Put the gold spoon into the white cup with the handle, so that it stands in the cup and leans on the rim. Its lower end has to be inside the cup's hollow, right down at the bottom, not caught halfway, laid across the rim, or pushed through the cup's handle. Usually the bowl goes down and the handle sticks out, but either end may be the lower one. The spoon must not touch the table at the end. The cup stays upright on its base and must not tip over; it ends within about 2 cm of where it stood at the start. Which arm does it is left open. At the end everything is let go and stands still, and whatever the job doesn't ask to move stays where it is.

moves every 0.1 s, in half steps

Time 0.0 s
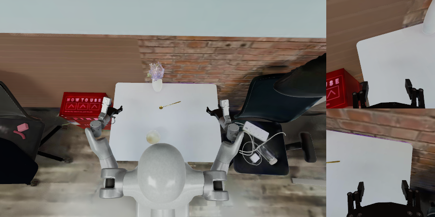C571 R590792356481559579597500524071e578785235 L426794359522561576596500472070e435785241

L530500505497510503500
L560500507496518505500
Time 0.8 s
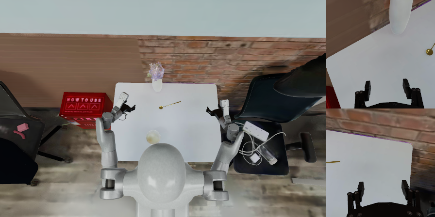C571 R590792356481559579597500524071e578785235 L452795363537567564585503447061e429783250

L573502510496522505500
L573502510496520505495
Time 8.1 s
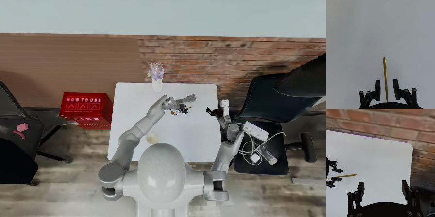C571 R590792356481559579597500524071e578785235 L550827365555582518531500405025e460761296

hold
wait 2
L500506500500498500494
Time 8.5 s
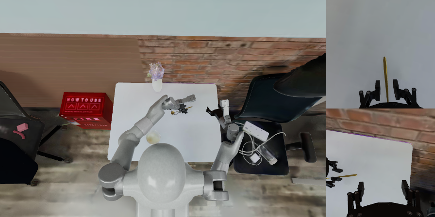C571 R590792356481559579597500524071e578785235 L550827365555582518531500405024e461761296

L500512500500498500494
L500514497500500500495
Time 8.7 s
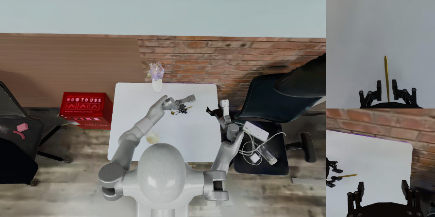C571 R590792356481559579597500524071e578785235 L549828365554582518532500405020e461761296

L503512497
L501510498
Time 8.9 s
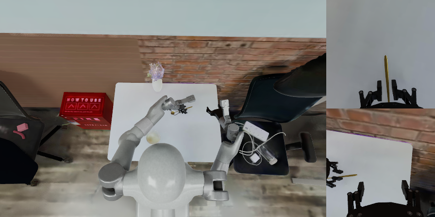C571 R590792356481559579597500524071e578785235 L549829365555582518532500405019e461761296

L503510497
L501510498
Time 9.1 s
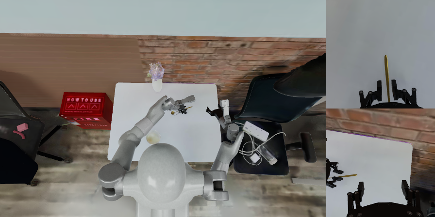C571 R590792356481559579597500524071e578785235 L549830366555582518532500405018e461761296

L503508497e499492507
L500506497e496492507
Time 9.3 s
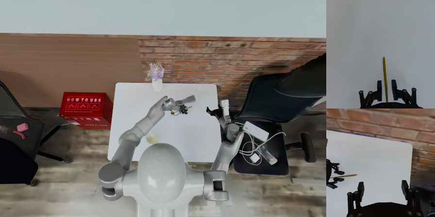C571 R590792356481559579597500524071e578785235 L550830365555581518532500405018e461760296

L494506500500500503482
L493506502499498502482
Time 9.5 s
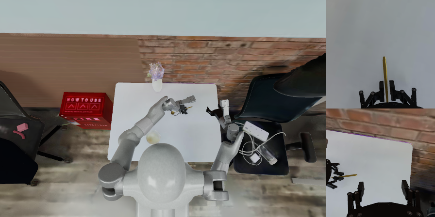C571 R590792356481559579597500524071e578785235 L550830365555582518532500405008e461760297

L494504500499500502490
hold
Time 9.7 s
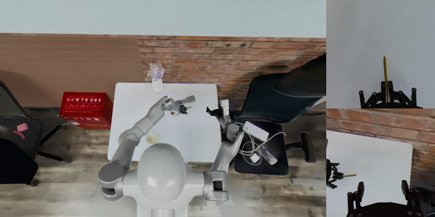C571 R590792356481559579597500524071e578785235 L550831365555582518532500405005e461760297

hold
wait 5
L497478495500502497496
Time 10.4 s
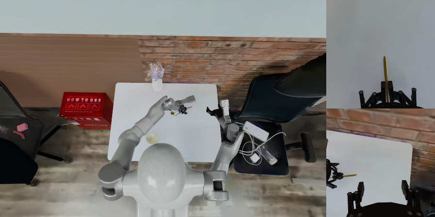C571 R590792356481559579597500524071e578785235 L549830365555582518531500405005e460760297

L492454488501504493496
L482424469503510481496
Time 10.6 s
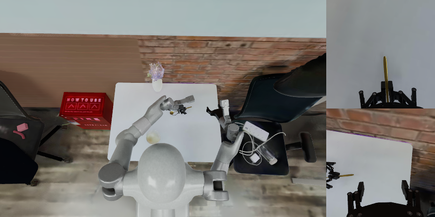C571 R590792356481559579597500524071e578785235 L548825363558580517529499404005e454761296

L472408450502516470496
L456414435503518469496
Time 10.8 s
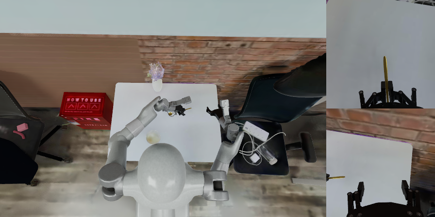C571 R590792356481559579597500524071e578785235 L544817357566574513523497403005e444764294

L452418427502518470496
L449426419502518470496
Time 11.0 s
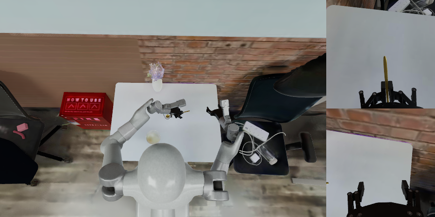C571 R590792356481559579597500524071e578785235 L539809349574566509516495401005e433766289

L446430419504516471496
L451448428503514476496
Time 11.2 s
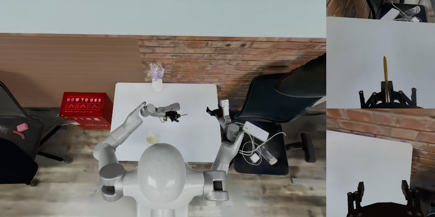C571 R590792356481559579597500524071e578785235 L534803341580559505510495401005e424767284

L460456439501512480496
L465460446502510483496
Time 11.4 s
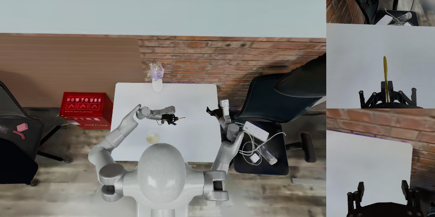C571 R590792356481559579597500524071e578785235 L530800335584554502506494400005e418767279

L478470465502506486496
L476474463502508486496
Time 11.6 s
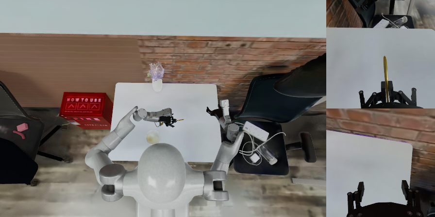C571 R590792356481559579597500524071e578785235 L527798331586550500503495400005e414767276

L470470450502510483496
L462468443503510481496
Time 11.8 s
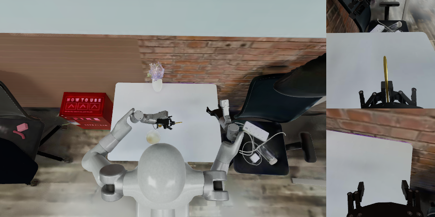C571 R590792356481559579597500524071e578785235 L524795326589545497499495400005e410767272

L475476462502508486496
L473480461502508486496e480502462
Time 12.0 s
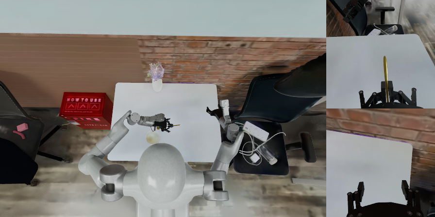C571 R590792356481559579597500524071e578785235 L522794323590542495496495400005e407766269

L468476451501512480496e477502453
L465480449500512482496
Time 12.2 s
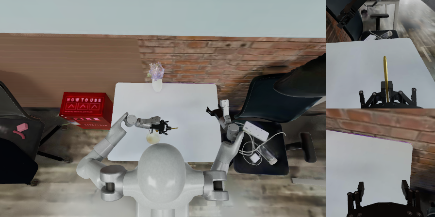C571 R590792356481559579597500524071e578785235 L518792316593535490491496401005e405766264

L475482462502508486496
L479486469502506486496
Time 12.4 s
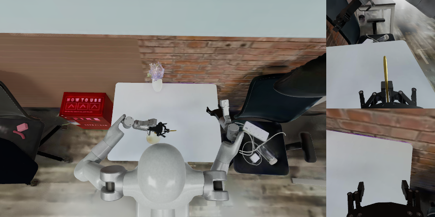C571 R590792356481559579597500524071e578785235 L515791313594531487488497401005e402766260

L482490471502506486496
L483492477501506490496
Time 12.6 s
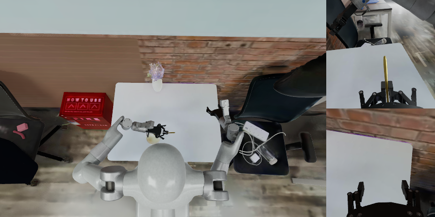C571 R590792356481559579597500524071e578785235 L513790310595527485485498401005e401765258

L487492481501506490496
L491492486502504491496
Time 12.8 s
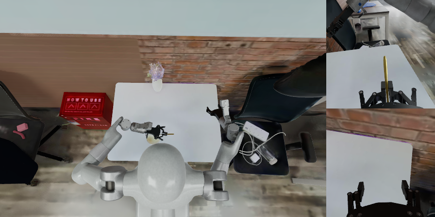C571 R590792356481559579597500524071e578785235 L512790308596524483483498401005e401765257

L492494491501502493496
L494492492501502493496
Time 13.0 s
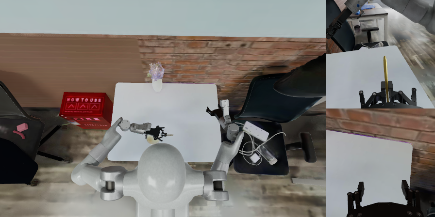C571 R590792356481559579597500524071e578785235 L511790307596522482482499402005e400765256

L494492492502502494496
L492490491501502496496e487486502
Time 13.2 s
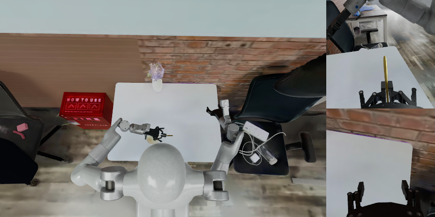C571 R590792356481559579597500524071e578785235 L510790306596521482482499402005e400764256

L492490491501502493496e486486504
L497494495
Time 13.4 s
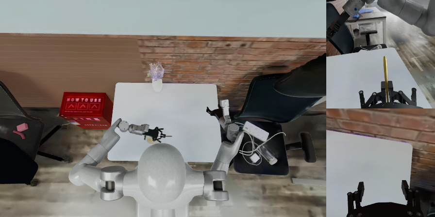C571 R590792356481559579597500524071e578785235 L509790305596520481481499402005e398763256

L501494498
L503492500
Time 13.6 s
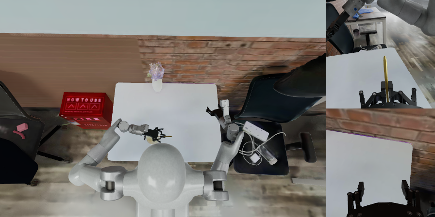C571 R590792356481559579597500524071e578785235 L509790304596519481481499402005e398763256

L503492500
L503492500
L503492500
L502494501
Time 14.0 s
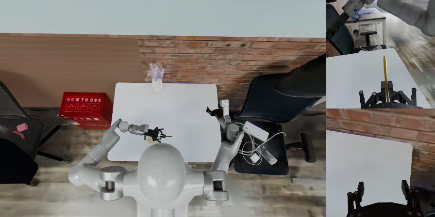C571 R590792356481559579597500524071e578785235 L510790304596519481481500402005e398763256

L502496501
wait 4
L492528503
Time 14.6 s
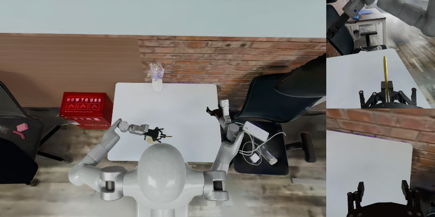C571 R590792356481559579597500524071e578785235 L509790305596518481481501402005e398763256

L486552504
L486560501
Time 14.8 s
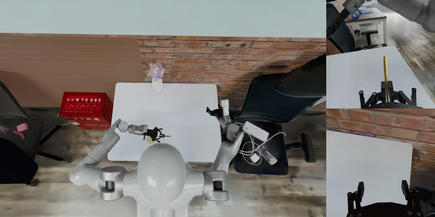C571 R590792356481559579597500524071e578785235 L508795306597518482481501402005e399764256

L489548498
L491540498
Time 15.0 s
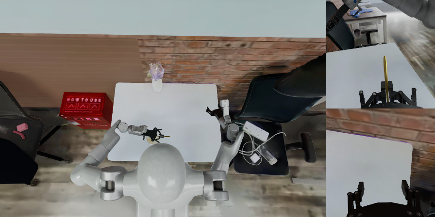C571 R590792356481559579597500524071e578785235 L507799306597518482481501402005e400765256

L493534496
L494528498e498494511
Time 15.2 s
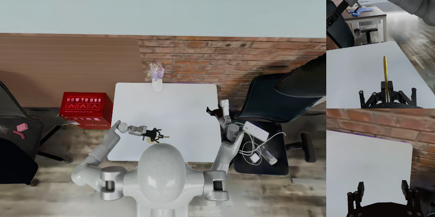C571 R590792356481559579597500524071e578785235 L506802306597518482481501402005e401765256

L495522496e495490515
L493518499
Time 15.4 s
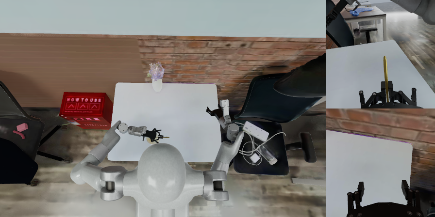C571 R590792356481559579597500524071e578785235 L506804306597518481481501402005e400765257

L496516499
L496516499
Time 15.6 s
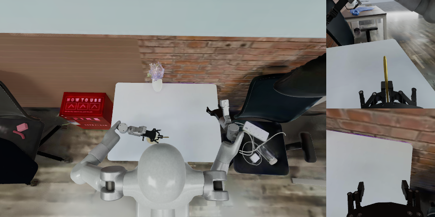C571 R590792356481559579597500524071e578785235 L505805306597518482481500402005e400765257

L497516497
L497516497
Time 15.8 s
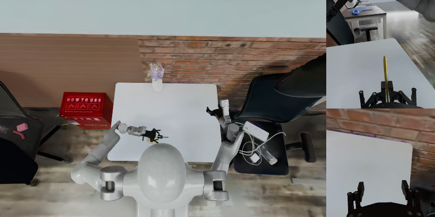C571 R590792356481559579597500524071e578785235 L505806306597518482481500402005e401765258

L498512496e496492510
L498508496e494492510
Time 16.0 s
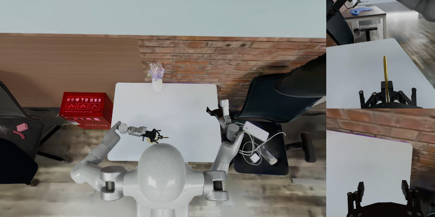C571 R590792356481559579597500524071e578785235 L505807306597518481481500402005e401765258

L497506497
L498504499
